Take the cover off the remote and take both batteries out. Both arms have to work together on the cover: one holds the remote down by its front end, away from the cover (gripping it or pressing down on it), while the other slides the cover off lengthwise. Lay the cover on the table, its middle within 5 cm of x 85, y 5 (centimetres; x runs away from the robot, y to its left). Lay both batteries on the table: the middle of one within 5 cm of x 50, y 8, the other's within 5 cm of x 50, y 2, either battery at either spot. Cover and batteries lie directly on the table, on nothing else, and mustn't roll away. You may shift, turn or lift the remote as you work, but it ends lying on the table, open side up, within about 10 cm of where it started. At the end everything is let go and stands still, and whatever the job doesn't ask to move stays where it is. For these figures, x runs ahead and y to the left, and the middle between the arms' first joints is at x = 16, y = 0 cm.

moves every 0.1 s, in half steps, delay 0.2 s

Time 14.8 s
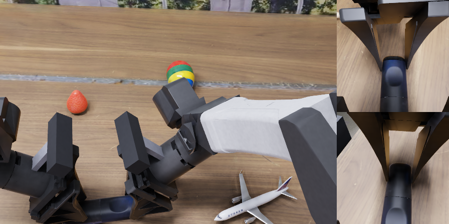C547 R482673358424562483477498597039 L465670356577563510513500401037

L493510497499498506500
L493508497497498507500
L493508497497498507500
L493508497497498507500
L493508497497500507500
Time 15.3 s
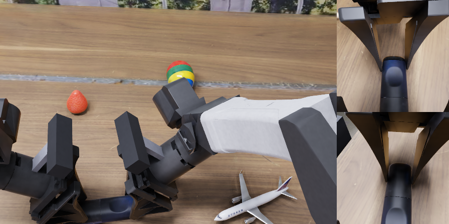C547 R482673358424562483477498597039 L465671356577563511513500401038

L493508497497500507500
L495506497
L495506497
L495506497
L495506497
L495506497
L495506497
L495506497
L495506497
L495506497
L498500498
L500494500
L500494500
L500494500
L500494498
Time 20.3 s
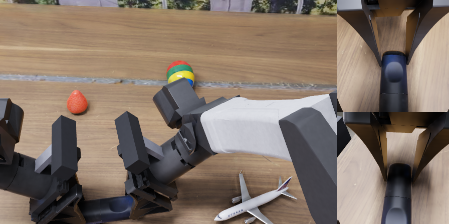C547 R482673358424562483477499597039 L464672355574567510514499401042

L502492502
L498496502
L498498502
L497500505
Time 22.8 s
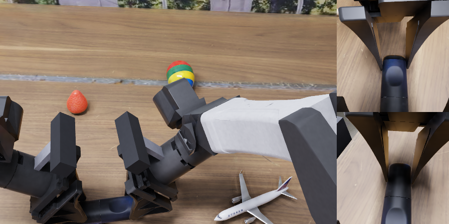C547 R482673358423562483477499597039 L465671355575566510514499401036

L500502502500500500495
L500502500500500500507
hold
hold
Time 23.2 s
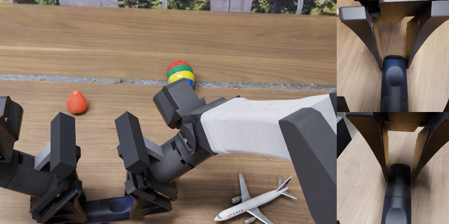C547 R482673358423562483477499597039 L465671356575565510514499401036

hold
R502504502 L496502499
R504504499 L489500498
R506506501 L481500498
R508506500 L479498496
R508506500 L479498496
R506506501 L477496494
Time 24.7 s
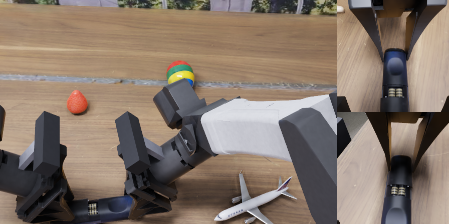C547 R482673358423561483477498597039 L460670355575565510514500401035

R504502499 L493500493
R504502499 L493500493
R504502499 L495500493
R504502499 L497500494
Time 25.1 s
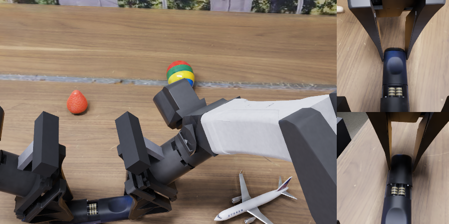C547 R482673358423561483477498597039 L459670355575565510513500401035

R504502499 L499500494
R504502499 L499498494
R504502499 L501498496
R504502499 L501498496
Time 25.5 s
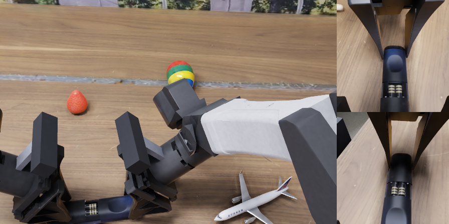C547 R482673358423561483477498597039 L459670355575566510513500401035

R504502499 L503498495
R504502499 L503498495
R504502499 L504498497
R504502499 L504498497
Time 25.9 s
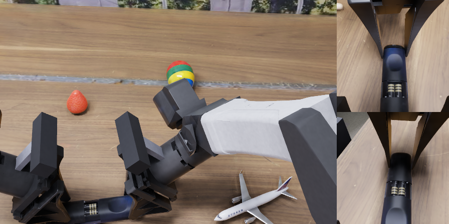C547 R482673358423561483477498597039 L458670355575566510514500401035

R504502499
R504502499
R504502499
R504502499
R504502499
R504502499
R504502499
R504502499
R502502500500500498490 L498488498
R500502500500500500490 L494476499
L492452500
L491432504
L494424530506494499500
L497430549506490497500
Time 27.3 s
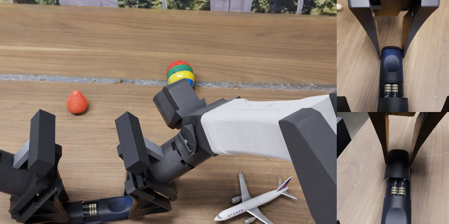C547 R482673358423561483477498597039 L458667354575566509514497401035

L502440563503484495500
L512456573499478494500
L521472579497474493500
L528486592498472492500
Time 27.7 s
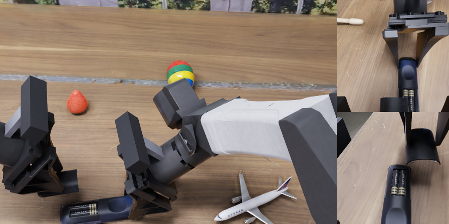C547 R482673358423561483477498597039 L457655362574565517520503402035

L534496603500472492500
L534500614505470493500
L533502620507468497500
L532502622510468498500
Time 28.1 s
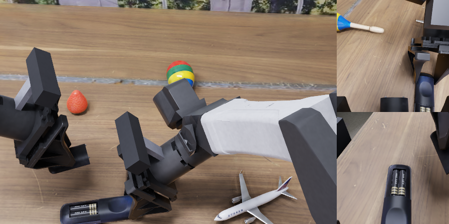C547 R482673358423561483477498597039 L461652372574563524532498405035

L532502626510466498500
L531500627510466498500
L531502627510464498500
L532502624512464498500
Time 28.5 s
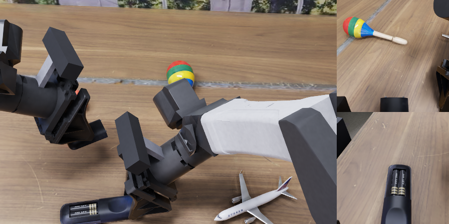C547 R482673358423561483477498597039 L467652385571561534544498410035

L534502622512466498500
L534502622509466496500
L534502622509466496500
L533504620509464496500
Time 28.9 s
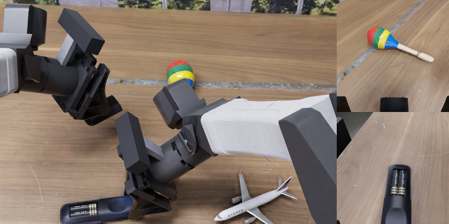C547 R482673358423561483477498597039 L472653400566560545557499418035

L535506616509464496500
L536508613509466496500
L534510614509466496500
L534514612509466496500
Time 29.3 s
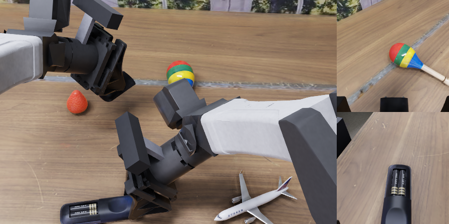C547 R482673358423561483477498597039 L477652415560558555568499427035

L533522610507464497500
L535528605507466495500
L534538601505466495500
L533546597505466495500
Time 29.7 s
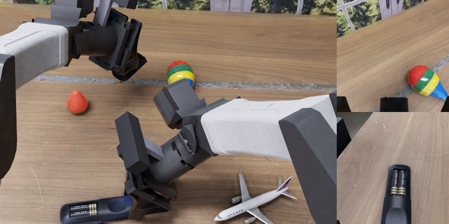C547 R482673358423561483477498597039 L482653430552556565578500438035

L533550596506466497500
L523542567506474497500
L521546555504482499500
L518548550502486500500
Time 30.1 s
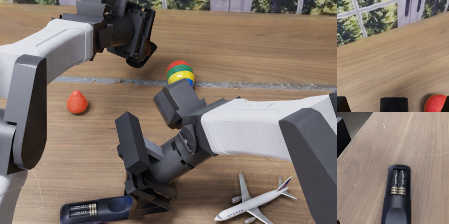C547 R482673358423561483477498597039 L487657444543553573586499449035

L519548555504490499500
L518558541500492500500
L517564527496494501500
L518562519494496501500
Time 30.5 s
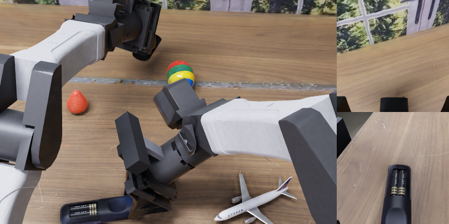C547 R482673358423561483477498597039 L489659452540550577589500454035

L517556513494496503500
L514556508494496503500
L513558504493498503500
L513562502493498503500
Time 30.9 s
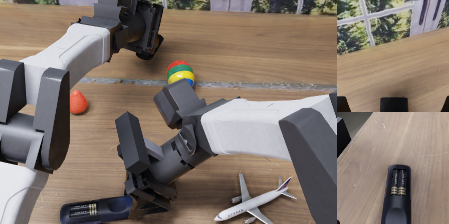C547 R482673358423561483477498597039 L490662455539549578590500456035

L511566502493498503500
L510562498493498503500
L510556498494498503500
L510546500
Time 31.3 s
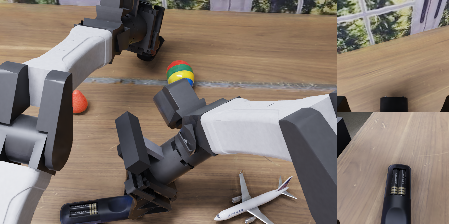C547 R482673358423561483477498597039 L491665456538549578590500456035

L512544500
L512544500494498501495
L510544500494498501495
L510540498496500501495
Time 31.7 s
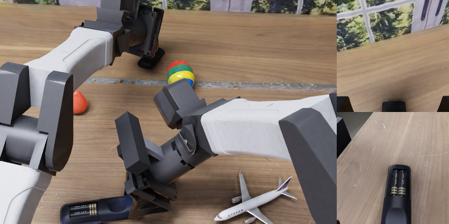C547 R482673358423561483477498597039 L491666456538550578590500456030

R500500500 L500500500500500500495
L500500500500500500495
L498494500500500500495
L498494500500500500495
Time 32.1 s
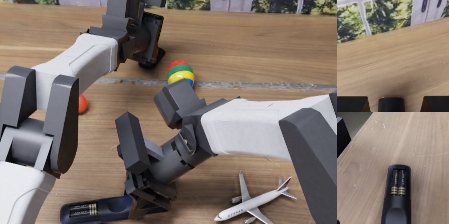C547 R482673358423561483477498597039 L492671456538552577590499456017

L498494500500500500495
L498496500500500500495
L500496500500500500495
L500496500
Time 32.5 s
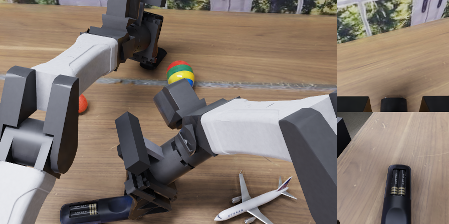C547 R482673358423561483477498597039 L492671456537552577590500457007

L498496500500500500496
L498496500500500500495
L500496500
L500496500
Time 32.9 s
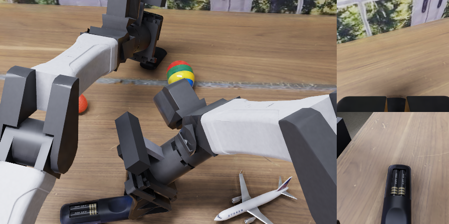C547 R482673358423561483477498597039 L492670456537552577590500457000

L491474485496500501500
L477434454491500504500
L469414437487500507500
L473416444491500506500
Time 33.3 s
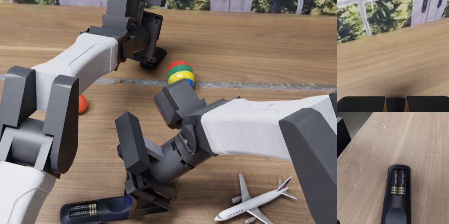C547 R482673358423561483477498597039 L492670455537553577590499457000

L480420471
L485446487
L485474487
L485484487
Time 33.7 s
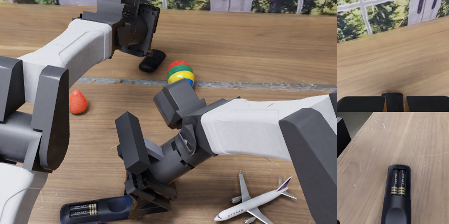C547 R482673358423561483477498597039 L490662450536556574590499457000

L486480489
L486474492
L492464500
L497466505506502499500
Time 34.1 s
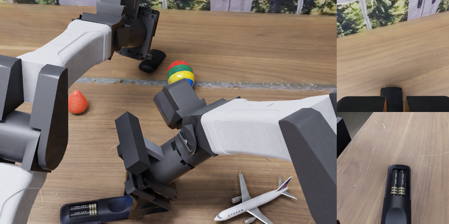C547 R482673358423561483477498597039 L490664448536559572590498457000

L499478504
L499496504
L498506502
L498506502
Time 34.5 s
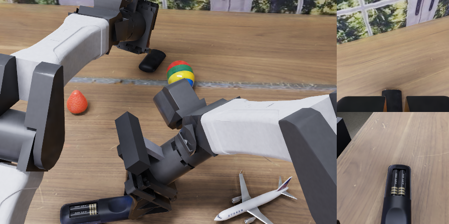C547 R482673358423561483477498597039 L490659447536557574590499456000

L498506502
L498506502
L498504502
L500504502
L502504502
L503504504
L505504503
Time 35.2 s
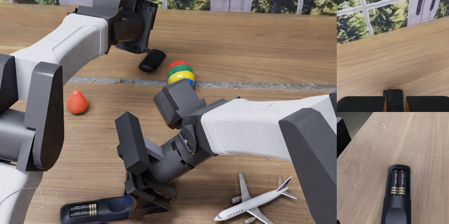C547 R482673358423561483477498597039 L489659448536557574590499456000

L504508501
L504514499
L502516498
L502516498
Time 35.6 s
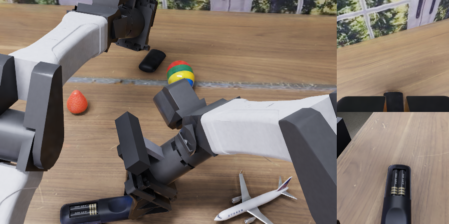C547 R482673358423561483477498597039 L489657448536556574590500456000

L491502473498506502515
L478490449501512504515
L468474427501516506506
L475440454513512502500
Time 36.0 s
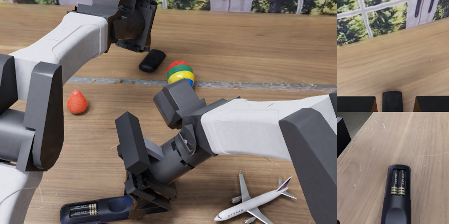C547 R482673358423561483477498597039 L489660446537558572589499455013

L479402467524516499500
L480392461531522500500
L476406439527528501500
L482426459523522502500
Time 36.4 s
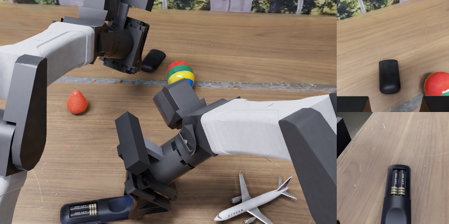C547 R482673358423561483477498597039 L484662435540564566586499449015

L482438459523522502500
L480450449523524504500
L475456425519530504500
L482450450519522502500
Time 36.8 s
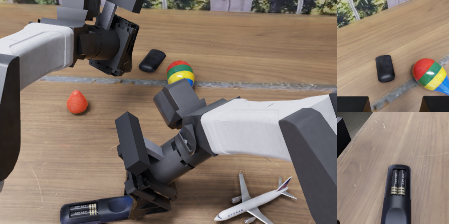C547 R482673358423561483477498597039 L480656426546562564580503440015

L481446455523524502500
L481452445523526504500
L475464421519530504500
L481464445519522504500
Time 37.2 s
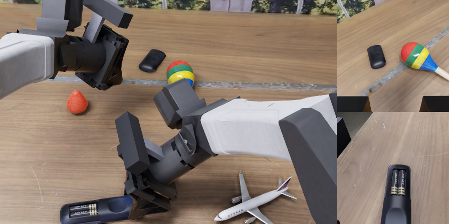C547 R482673358423561483477498597039 L475654416552561560573505431015

L481464445519522504500
L481468434517526505500
L475476415515530505500
L480478437513522506500
